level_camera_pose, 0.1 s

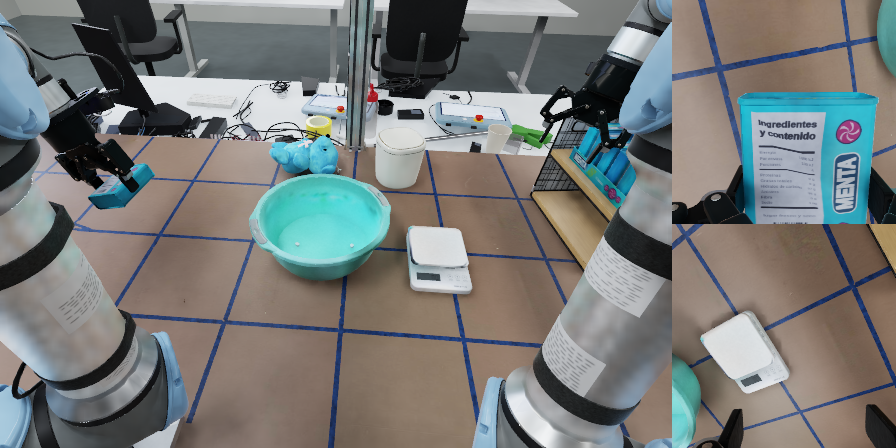R 443 378 631, -29 95 -13, 83 17 -53, 88. L -421 456 597, 33 94 -2, 91 -33 -26, 81. Camera 674, 1 67 74, 100 -1 0
R611594408471595487583517447088 L395614399533594498591467474081

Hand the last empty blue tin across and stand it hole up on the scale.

R581594404454588486558517420088 L425614398545589497569463438041
